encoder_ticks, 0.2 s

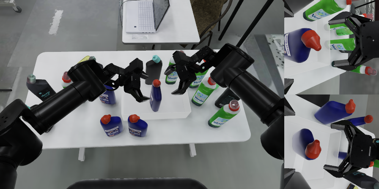R joints -68 -36 80 -56 -28 -3 75, 543 -146 200, -14 64 -75, 98 21 0, 97. L joints -59 22 -72 -68 34 19 -47, 534 -65 179, 1 -80 -60, -100 -2 0, 107. Camera 146 -7 851, 47 -3 -88, -2 -100 2
1276,1643,2960,1406,1732,2014,2896,97,1381,2301,1224,1277,2433,2260,1511,107

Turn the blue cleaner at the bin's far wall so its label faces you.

1276,1643,2960,1406,1732,2014,2896,97,1377,2300,1217,1282,2426,2265,1508,107
